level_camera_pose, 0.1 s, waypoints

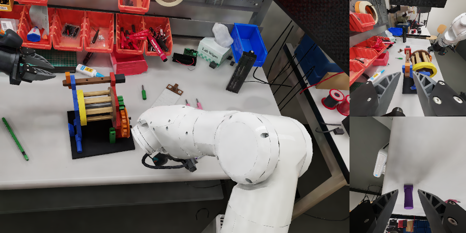R 204 821 471, 46 85 26, -50 0 86, 43. L -228 633 580, 83 50 23, 28 -3 -96, 26. Camera 858, 15 79 60, 98 -18 0
R551705368546585526450500586043 L443658395583550523528497404026

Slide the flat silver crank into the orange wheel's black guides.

R551707368546585527450500586043 L443658395584549523529497404026
